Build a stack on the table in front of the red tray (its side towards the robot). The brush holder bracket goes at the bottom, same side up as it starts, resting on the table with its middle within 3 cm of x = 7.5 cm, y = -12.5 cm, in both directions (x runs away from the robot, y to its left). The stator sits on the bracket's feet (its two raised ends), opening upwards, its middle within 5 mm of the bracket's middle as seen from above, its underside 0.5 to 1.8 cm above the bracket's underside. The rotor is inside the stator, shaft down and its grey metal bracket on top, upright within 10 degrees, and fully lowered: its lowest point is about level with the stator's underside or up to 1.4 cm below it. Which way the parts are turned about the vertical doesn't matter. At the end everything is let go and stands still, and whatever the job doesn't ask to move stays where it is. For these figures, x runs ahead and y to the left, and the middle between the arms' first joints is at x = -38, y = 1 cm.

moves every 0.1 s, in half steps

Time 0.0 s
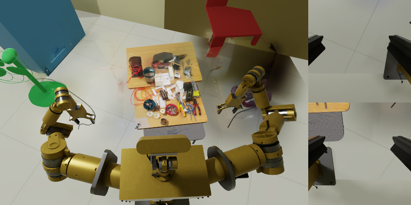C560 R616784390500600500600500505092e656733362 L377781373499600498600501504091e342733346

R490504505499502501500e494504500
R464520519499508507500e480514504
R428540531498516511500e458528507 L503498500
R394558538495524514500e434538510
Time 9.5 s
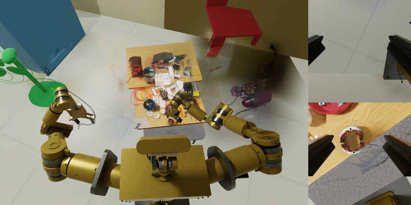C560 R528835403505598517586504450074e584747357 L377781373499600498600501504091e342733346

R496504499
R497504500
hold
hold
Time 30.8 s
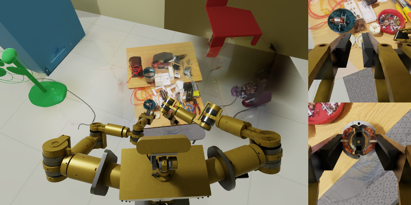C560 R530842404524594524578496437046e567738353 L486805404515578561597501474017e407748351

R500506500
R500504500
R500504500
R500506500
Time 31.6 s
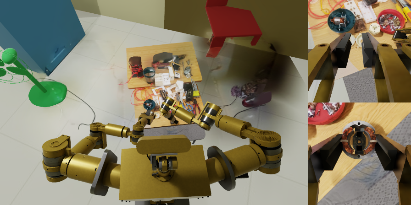C560 R530843405524594525578497437046e566737352 L486805404515578561597501474017e407748351

hold
hold
R500500500500500500519
R500500500500500500519
R500500500500500500515
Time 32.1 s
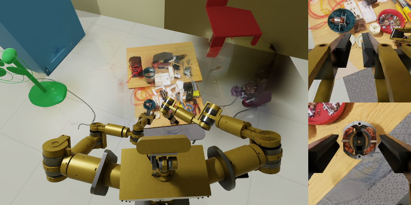C560 R530843405524594525578497437061e566737352 L486805404515578561597501474017e407748351

hold
hold
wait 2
R500472500
R500444500
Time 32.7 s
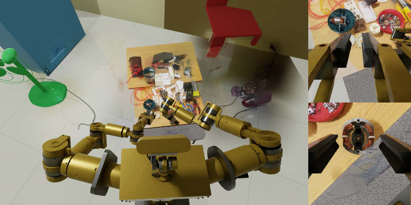C560 R529840403524594524578496437063e567737353 L486805404515578561597501474017e407748351

R500418506501500501493
R500400506501500501493
R500392508503500500495
R500390508
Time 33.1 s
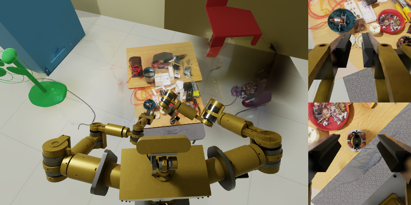C560 R530819403524594524577496437057e570735357 L486805404515578561597501474017e407748351

R498390509
R495390509
R496436507
R496482507
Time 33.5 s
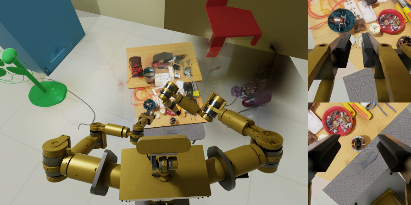C560 R529801405524594525577497437057e569728361 L486805404515578561597501474017e407748351

hold
hold
L500508508e497502500
L501532528504500501500e493502499
L497560554509500502500e487504499
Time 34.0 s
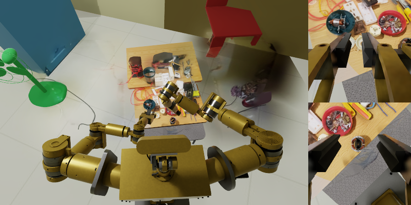C560 R529801405524594525577497437057e569728361 L487807407516577562597501474017e406748351

L483580574510500504500e483506498
L468592585510500507500e481506497
L458594584510504509500e483506498
L455584576510506509500e483506498
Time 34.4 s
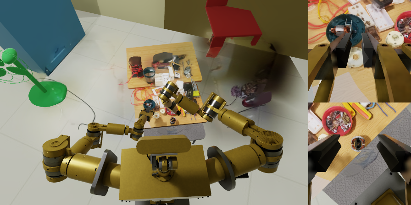C560 R529801405524594525577497437057e569728361 L484825424515572568596506472016e403749351

L453566560509504508500e486506498
L466540537505502507500e491504498
L484516512e499502499
L499504501
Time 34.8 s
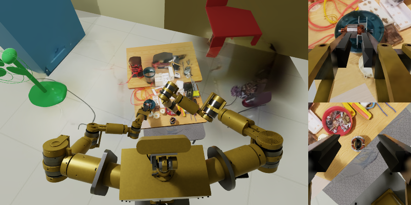C560 R529801405524594525577497437057e569728361 L477834433513570571595512471016e401750350

hold
hold
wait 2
L499502501499502499500
L499504501494504497500
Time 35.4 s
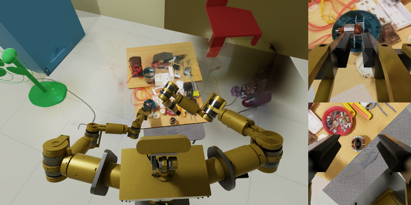C560 R529801405524594525577497437057e569728361 L478835432515570569594511469016e400750350

L497504503494502497500
L499500507494502497500
L500502506493504496500
L499500507493502496500
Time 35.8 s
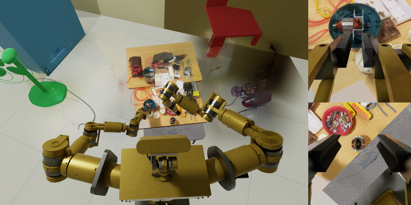C560 R529801405524594525577497437057e569728361 L478837432517574565594507467016e398749352

L497502506493502496500
L502498504
L497498503
hold
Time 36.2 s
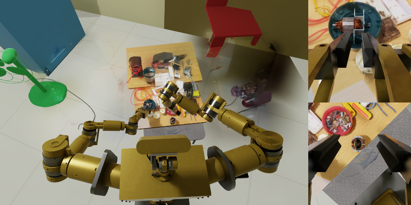C560 R529801405524594525577497437057e569728361 L477837432519575563594505466016e396748353

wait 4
L502502504
L502502507
L502502507
L502502507
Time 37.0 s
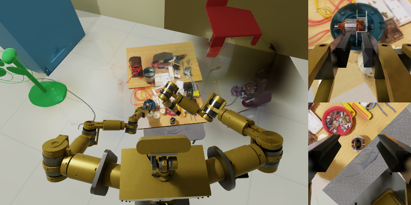C560 R529801405524594525577497437057e569728361 L477837434519575563594505466016e396748353

L500502506
L500500506
L502500504
L502500504
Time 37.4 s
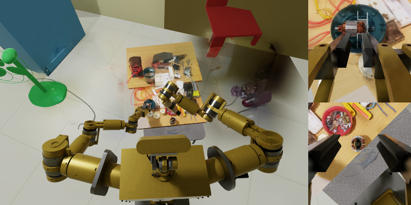C560 R529801405524594525577497437057e569728361 L477837435519575563594505466016e397748353

L502502504
L502502504
L502500504
L502500504
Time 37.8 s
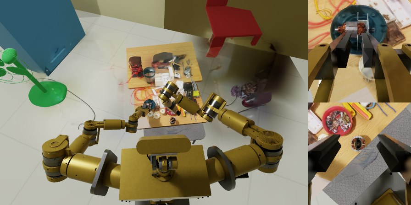C560 R529801405524594525577497437057e569728361 L477838436519575563594505466016e397747353

L502502504
L502502504
L502500504
L502502504
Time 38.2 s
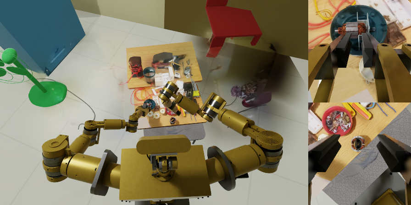C560 R529801405524594525577497437057e569728361 L477838437519575563594505466016e398747353

hold
hold
hold
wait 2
L499500501501500501484
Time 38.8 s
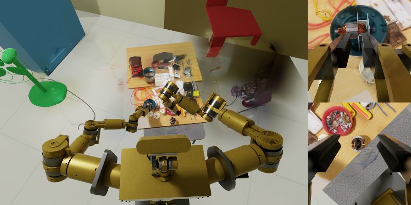C560 R529801405524594525577497437057e569728361 L477838437519575563594505466016e398747353

L500500500500500500484
L501500499500500500495
hold
hold
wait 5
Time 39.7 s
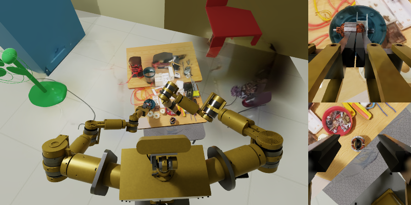C560 R529801405524594525577497437057e569728361 L477838437519575563594505466002e398747354

L500474500
L499448501
L515424484
L528410463
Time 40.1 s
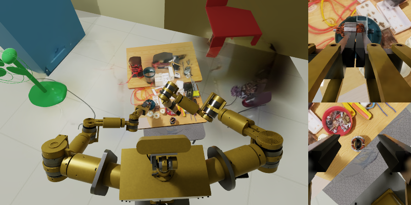C560 R529801405524594525577497437057e569728361 L478827434517576563594506467001e397744356

L539406454
L540406453
L527444473
L513484495
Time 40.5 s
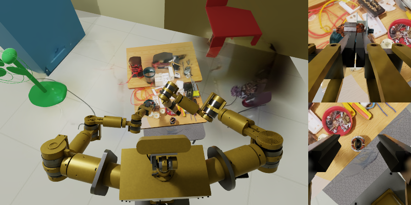C560 R529801405524594525577497437057e569728361 L485813426519575563594505466001e400741358

hold
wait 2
L496506496496500499499e494500500
L488526486484500496499e482504499
L478546477473500491499e463510496
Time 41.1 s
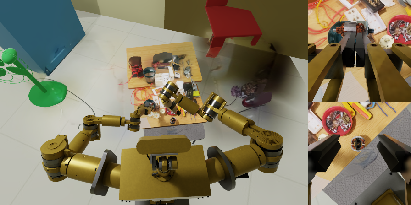C560 R529801404524594525577497437057e569728361 L484815425521579557594500465001e397741358

L472554466464498483499e446516491
L473550459461496475499e433518487
L480530463460496466499e424518482
L485502475463494461499e420516478
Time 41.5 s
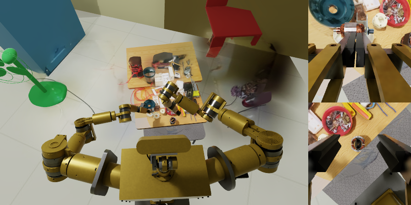C560 R529801404524594525577497437057e569728361 L482823416540586532590470469001e383744356

L488472495470490453499e420514475
L488448516478488453499e422510472
L477436534485486457499e431508472
L475430542494484462499e441506473
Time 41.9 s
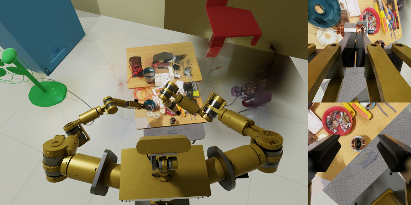C560 R529801404524594525577497437057e569728361 L480811420565572525576438481001e369746351

L475442539497486470499e452504478
L480466525499492483499e474500487
L489488512500496494499e490500496
hold
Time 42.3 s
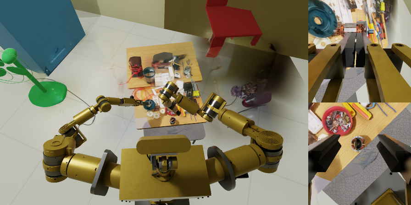C560 R529801404524594525577497437057e569729361 L477804424571564528570430485001e363747348

hold
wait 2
R487512493495496506500e504506501
R450540481483486522500e518520501
R407562471469478542500e533538500
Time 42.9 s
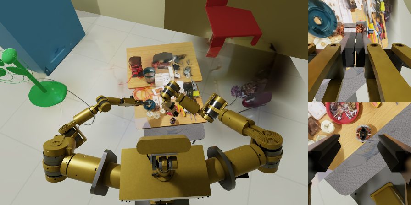C560 R520807402509598517583502444057e572731361 L477804424571564528569430485001e363747348

R377560474467476562500e547554497
R365534499475482575500e558564493
R380500539486492577500e562562489
R414468584499504575500e565560486
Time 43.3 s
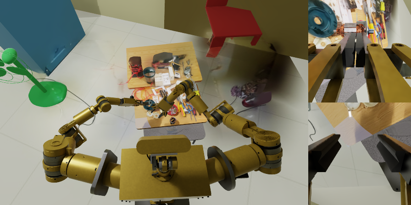C560 R490808406453588502578542454057e583743360 L477804424571564528569430485001e363747348

R461452613510514563500e563554485
R498454612513518545500e552540485
R513474574510512525500e532524492
R511494529503506508500e514510497
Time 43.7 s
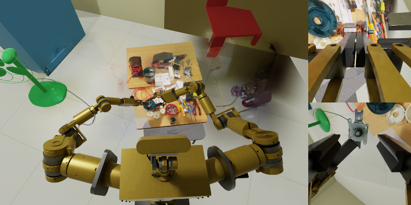C560 R488800424430570513558566452057e591750358 L477804424571564528569430485001e363747348

R506502505
R500500500
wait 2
R497504503499502501500
R492508506
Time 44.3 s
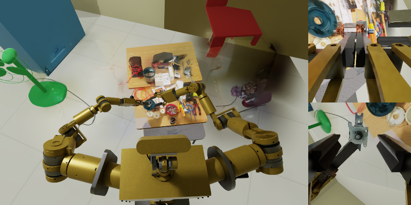C560 R488801426430570514557567451057e592750358 L477804424571564528569430485001e363747348

R490510505497502500500
R490508505494502500500
R490506505497502500500
R490504505499504501500
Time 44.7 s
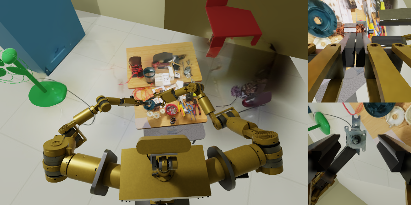C560 R487803427430570514556565449057e590749358 L477804424571564528569430485002e363747348

R492504503
R493504502497502500500
R493504502
R494502503
